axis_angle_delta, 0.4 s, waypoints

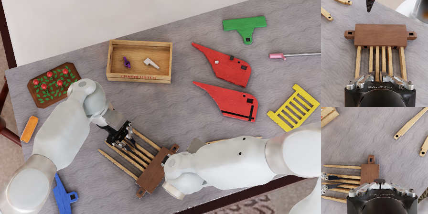R 403 -88 166, 26 0 -96, -73 -65 -20, 0. L 503 21 99, -37 -29 -88, -63 78 0, 15. Camera 164 15 1458, 32 -8 -95, -25 -97 0

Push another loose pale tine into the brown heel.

right position: -2.8 -15.8 -0.5; rotation: 0.12 0.48 -0.87 26.8; gripper: 3.7
left position: 0.0 0.0 0.0; rotation: 0.88 0.38 0.28 0.1; gripper: 1.5
